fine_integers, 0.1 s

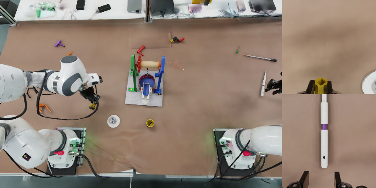R 288 -771 85, -5 2 -100, -41 -91 0, 39. L 233 351 76, -28 -2 -96, -33 -94 12, 18. Camera -10 28 930, 33 2 -94, 0 -100 -3
28800,-77067,8474,-30580,6587,832,3929,23326,35084,7555,29947,-5361,-4257,1782

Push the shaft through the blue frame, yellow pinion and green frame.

29162,-77284,6386,-30715,6405,677,3956,23335,35076,7564,29950,-5351,-4279,0
